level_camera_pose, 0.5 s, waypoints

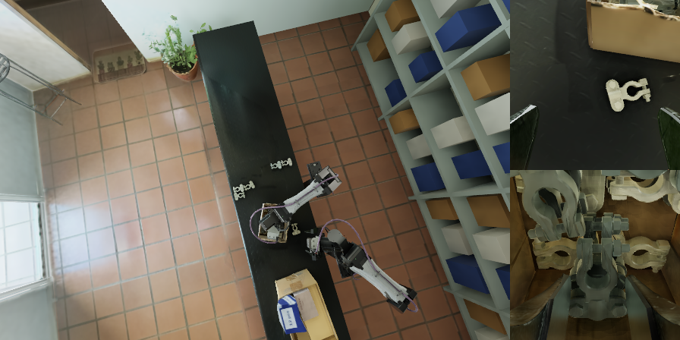R 109 1254 -22, -3 97 -24, -99 1 17, 39. L 256 1150 -151, -82 57 -1, -1 1 100, 87. Camera 1331, 0 98 18, 100 0 0
R527814244497597476401501517039 L564787212418557499499501600087

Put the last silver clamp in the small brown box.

R527797244496597475401500517040
